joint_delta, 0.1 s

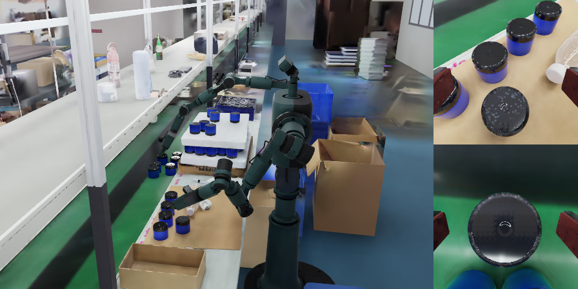R joints 4 91 88 37 6 29 -8, 691 -284 55, 47 3 -88, 7 -100 0, 76. L joints -116 -101 50 -133 -36 128 50, 416 424 125, 61 -53 -59, -65 -76 0, 76. Camera 86 1829 897, 13 -93 -34, -99 -14 0

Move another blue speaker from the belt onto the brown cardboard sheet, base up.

R484500501500500481499499 L500500500500500500500499
